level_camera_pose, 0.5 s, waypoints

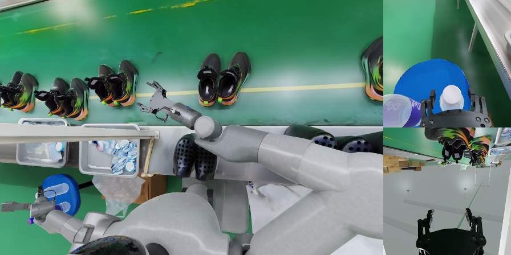R -316 570 140, -87 19 46, -46 1 -89, 70. L -1112 811 -336, -84 54 1, 1 0 100, 69. Camera 876, -26 96 5, 97 26 0
R421643285413519546454501411070 L222703166416554501501500600069

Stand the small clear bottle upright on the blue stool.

L224700166416554501501500600070
